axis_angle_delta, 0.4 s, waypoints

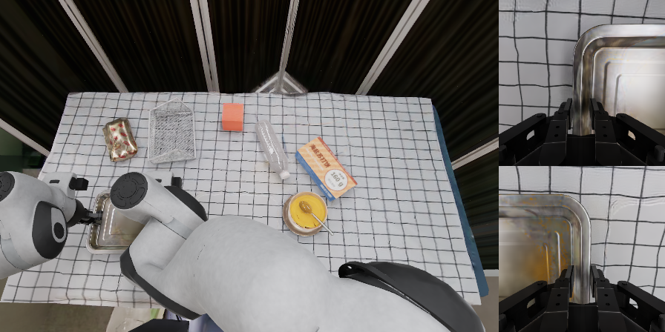R 382 188 75, 3 1 -100, 3 -100 -1, 19. L 370 424 71, 1 1 -100, 4 -100 -1, 21. Camera 246 -22 855, 37 0 -93, 3 -100 1

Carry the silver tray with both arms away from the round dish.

right position: 0.5 0.8 -3.2; rotation: -0.38 0.87 -0.31 1.7; gripper: 0.0
left position: 0.6 0.8 -2.7; rotation: -0.54 -0.34 -0.77 1.1; gripper: 0.0
